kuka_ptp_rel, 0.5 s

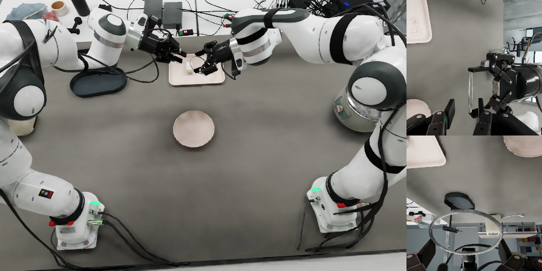R joints 23 20 16 -109 85 147 66, 522 15 291, 10 86 -50, -99 12 0, 86. L joints -17 16 -9 -109 -70 122 25, 530 69 319, -11 -86 -50, -6 -50 87, 37. Camera -202 19 1081, 44 -2 -90, -6 -100 -1

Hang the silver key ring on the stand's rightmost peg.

R: PTP_REL {A1 0.11, A2 0.14, A3 0.00, A4 0.12, A5 0.06, A6 0.13, A7 0.31}
R: GRIP(67.8)
L: PTP_REL {A1 -1.52, A2 1.75, A3 -0.96, A4 0.90, A5 -0.98, A6 2.41, A7 0.13}
L: GRIP(37.1)
